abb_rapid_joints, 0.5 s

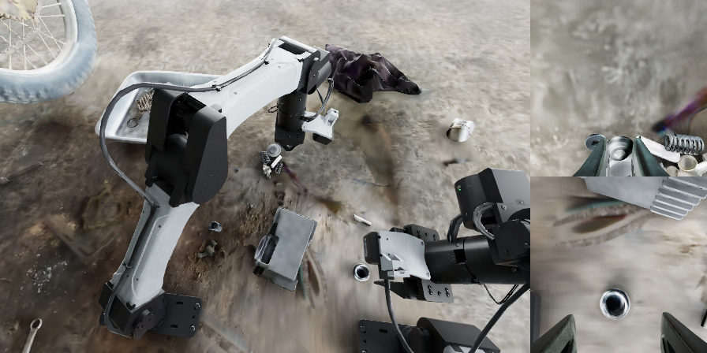R joints -2 56 39 -74 -30 -94, 123 -172 110, 0 50 -87, 100 3 2, 54. L joints -31 143 128 -77 0 59, 409 5 44, -1 1 -100, -100 1 1, 17. Camera 52 -2 562, 44 10 -89, 11 -99 -5
T_ROB_R: MoveAbsJ [-1.6,56.4,38.8,-73.6,-30.1,-93.9], vmax, fine, tool0;
T_ROB_R: g_MoveTo 53.7;
T_ROB_L: MoveAbsJ [-31.5,142.5,128.5,-76.6,0.0,59.2], vmax, fine, tool0;
T_ROB_L: g_MoveTo 17.2;

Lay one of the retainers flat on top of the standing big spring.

T_ROB_R: g_MoveTo 53.8;
T_ROB_L: MoveAbsJ [-31.5,141.0,130.2,-78.1,-0.2,59.1], vmax, fine, tool0;
T_ROB_L: g_MoveTo 2.5;
